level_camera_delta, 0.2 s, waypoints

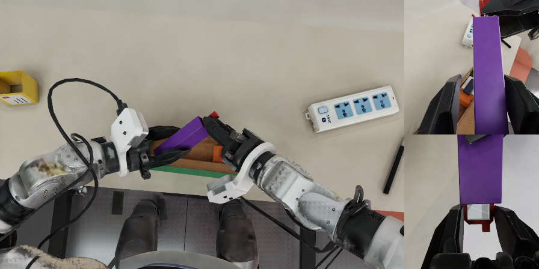R 18 643 145, -64 42 64, -50 -86 6, 26. L -36 671 120, 91 32 27, 38 -32 -87, 36. Camera 852, 0 98 19, 100 0 0

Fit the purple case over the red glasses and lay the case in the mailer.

R501500500499501500488 L463487491501500500501
